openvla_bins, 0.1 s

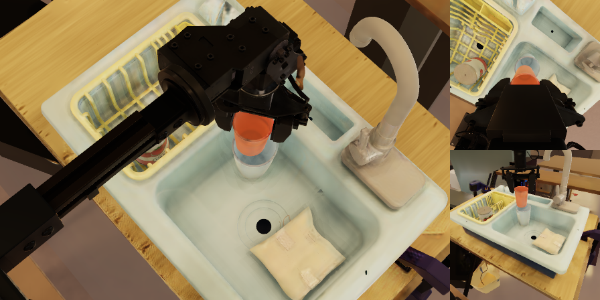R 28 -28 625, 0 36 93, 97 22 -9, 40. Camera 733, 0 -37 -93

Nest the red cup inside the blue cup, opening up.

129 130 133 128 128 128 0
